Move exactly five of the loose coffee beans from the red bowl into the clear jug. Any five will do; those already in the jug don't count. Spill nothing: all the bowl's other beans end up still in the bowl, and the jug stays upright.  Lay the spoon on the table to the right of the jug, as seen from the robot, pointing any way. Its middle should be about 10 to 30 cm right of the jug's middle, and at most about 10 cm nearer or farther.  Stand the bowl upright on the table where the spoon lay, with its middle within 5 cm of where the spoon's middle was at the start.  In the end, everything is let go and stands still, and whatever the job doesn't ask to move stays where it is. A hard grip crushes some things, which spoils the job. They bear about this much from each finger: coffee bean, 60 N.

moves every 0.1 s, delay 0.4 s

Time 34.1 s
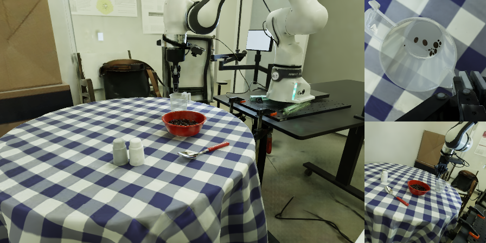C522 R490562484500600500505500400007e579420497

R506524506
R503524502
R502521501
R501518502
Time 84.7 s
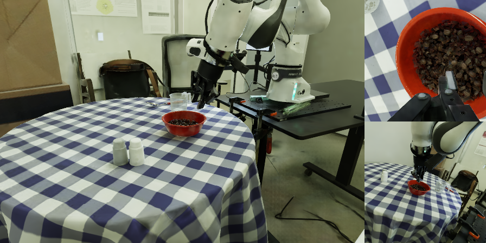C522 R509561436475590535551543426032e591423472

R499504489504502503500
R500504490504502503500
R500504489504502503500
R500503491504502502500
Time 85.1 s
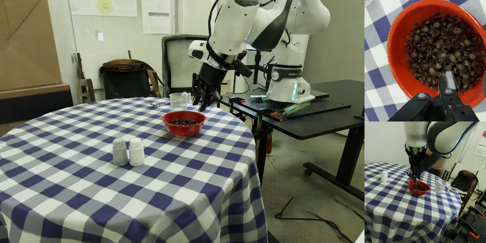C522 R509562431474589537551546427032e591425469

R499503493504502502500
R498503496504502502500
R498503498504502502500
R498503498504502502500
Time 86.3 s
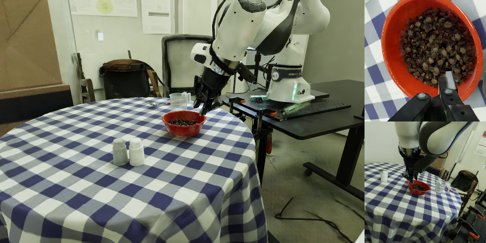C522 R510563427472587542549550429032e591428464

R500498502
hold
hold
hold
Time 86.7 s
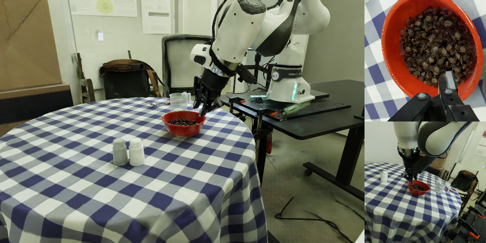C522 R509564427472586542548551429032e591429463

hold
R502510500
R503520499
R503521499
R502527498
R501529498
R501529497
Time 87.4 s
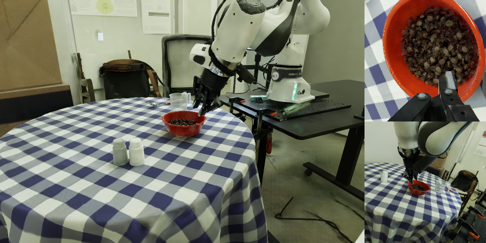C522 R509564427472586543548551429032e591429463

R500527498
R498523498
R497520498
R497516498
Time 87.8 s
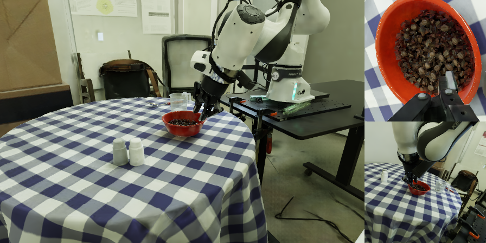C522 R510569428472586543549551429032e591431461

R496515498
R495515499
R494514499
R494513500
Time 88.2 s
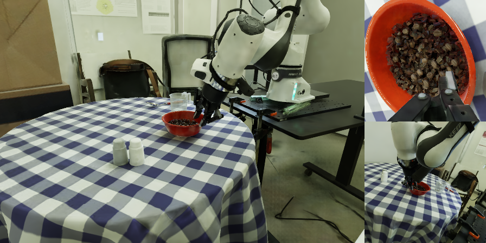C522 R510573429472586544549552430032e590433458

R494513500
R494512499
R495510498
R495509498
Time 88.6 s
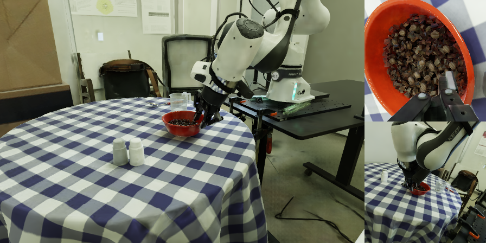C522 R510575429472586544549552430032e589434458

R496508497
R496508497
R496508497
R496508498498500500468
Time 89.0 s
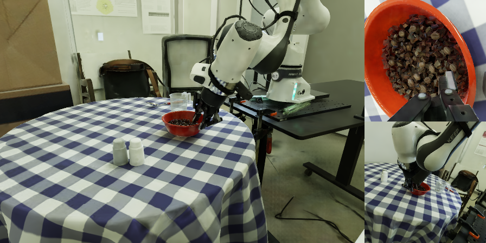C522 R510576430472586544549552430032e589435457

R497506498499500500468
R499504498499500500471
R501502498499500500482
R502500498500500500491
R502500499500500500493
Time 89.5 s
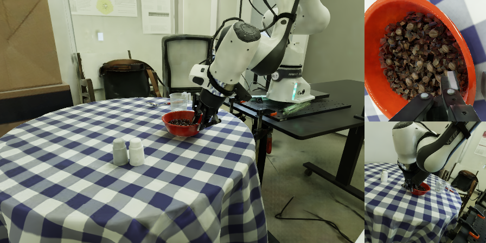C522 R508578429472586542548551429024e588436457

R502500499500500500493
R502500499500500500493
R502500499
R502500499
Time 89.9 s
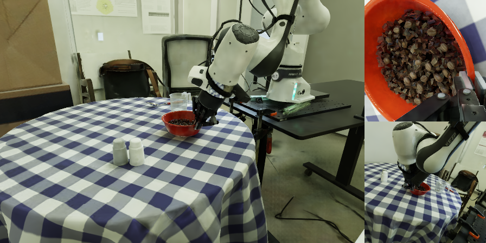C522 R508579429472586542548551428007e588436456

R502500499
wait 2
R500499502
R500499502
R500499502
R500499502
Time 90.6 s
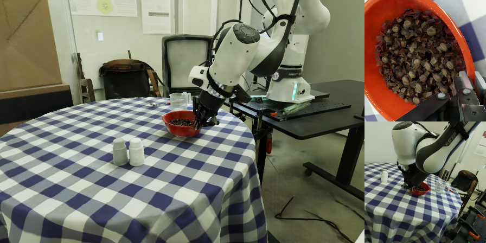C522 R508579428472586541548550428007e588436456

R501489501
R501478501
R506472490
R510468479
R514472467
R517479460
R517486462
R516491461
R515495460
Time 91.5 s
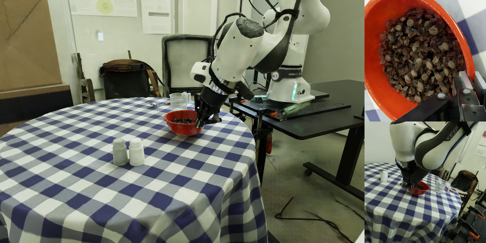C522 R510574423472587541549550428007e589435457

R512497462
R512498460
R512499458
R510498461
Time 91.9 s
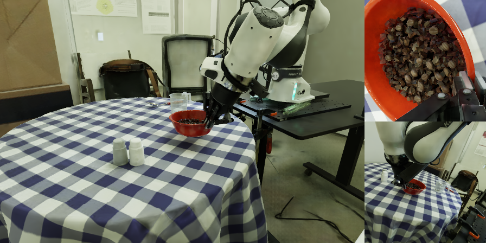C522 R516571413472587540549549428007e591435456

R509501465
R506503470
R505504475
R502507482
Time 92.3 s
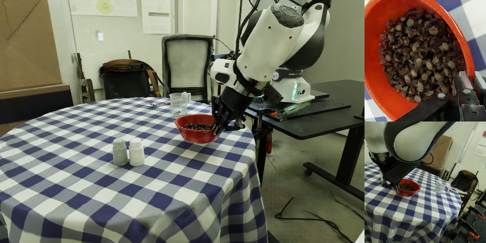C522 R521571399472587540549549428007e593439451

R500508488
R499508493
R499505496
R499504497
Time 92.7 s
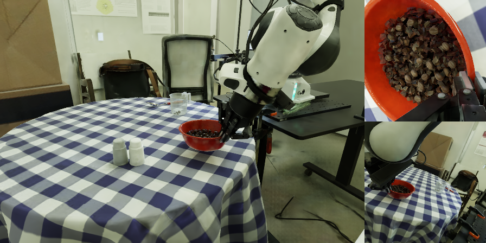C522 R524573392472587540549549428007e593443448

R499504497
R499503497
R499503497
R499503497
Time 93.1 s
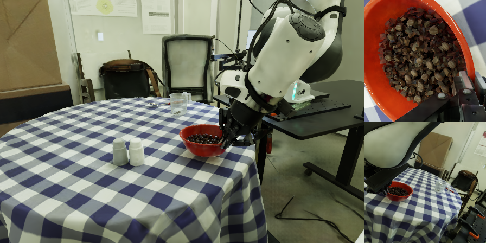C522 R524576390472587541548550428007e593447445

R499502497
R499502497
R499502497
R499502497
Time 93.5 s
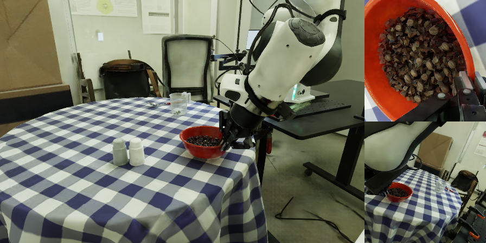C522 R524578390472586542548550428007e593448445

R499502497
R499502497
R499502498
R500501498
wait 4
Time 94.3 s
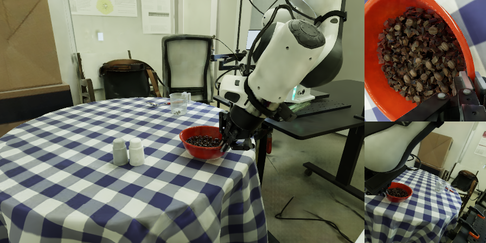C522 R524578390472586542547551428007e593449444

hold
hold
hold
hold
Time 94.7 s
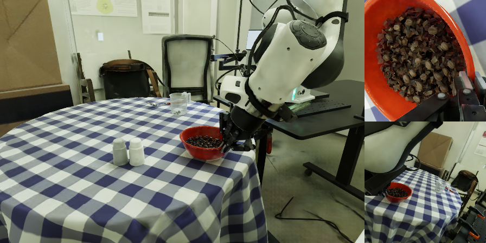C522 R524579389472586542548551428007e594449443

hold
R499499501499500500523
R499499501499500500523
R499499501499500500521
R500499502500501500512
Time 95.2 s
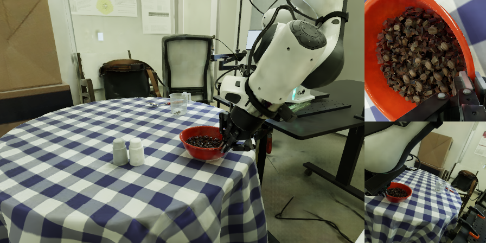C522 R524579389472586542548551429007e594449443

R504491499
R507483495
R509468491
R511454490
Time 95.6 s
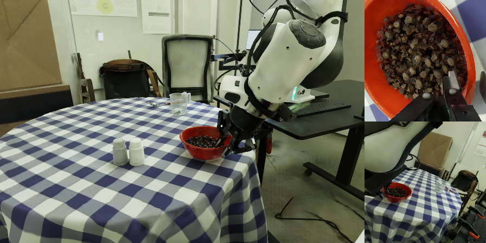C522 R523578389471586541549550429028e594449443

R511450494
R509451498
R506462503
R504473505
